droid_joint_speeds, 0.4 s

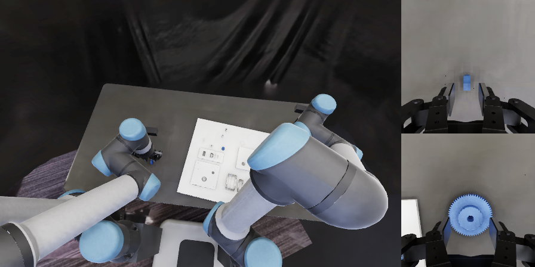R joints -216 -72 115 -133 -90 -26, 499 -443 54, 0 0 -100, -17 -98 0, 45. L joints -213 -99 145 -136 -90 -33, 331 196 56, 0 0 -100, 0 -100 0, 29. Camera 40 -42 951, 44 3 -90, 10 -100 2

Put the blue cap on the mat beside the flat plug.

[0.00, 0.00, 0.00, 0.00, 0.00, 0.00, 0.47, -0.33, 0.46, -0.54, 0.09, 0.00, -0.21, 0.66]
